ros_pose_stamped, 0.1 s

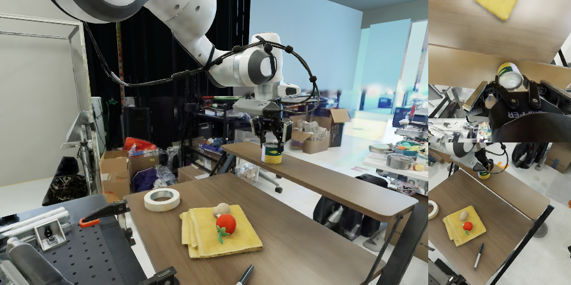R 821 134 173, 18 3 -98, -15 99 0, 65. Camera 255 -410 391, 52 82 -25, 85 -53 0
pose: {position: {x: 0.8207, y: 0.1340, z: 0.1733}, orientation: {x: -0.075, y: 0.993, z: 0.006, w: 0.090}}
gripper: {position: 0.0649}

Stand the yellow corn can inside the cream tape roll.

pose: {position: {x: 0.8182, y: 0.1324, z: 0.1733}, orientation: {x: -0.075, y: 0.993, z: 0.006, w: 0.087}}
gripper: {position: 0.0245}
